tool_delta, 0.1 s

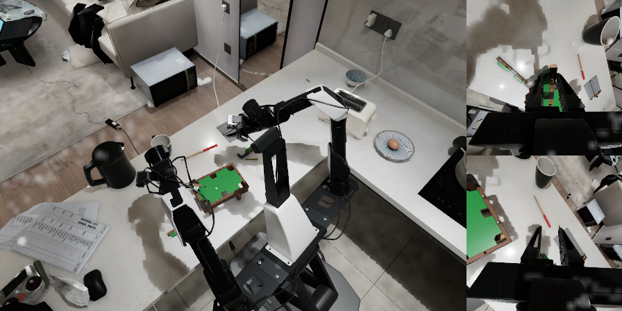R -14 930 789, -75 62 25, 6 -32 95, 28. L -247 956 555, -22 92 31, 3 -31 95, 24. Camera 1154, 0 81 58, 100 0 0

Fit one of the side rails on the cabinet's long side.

R526474488505508491500 L475512492495499490476
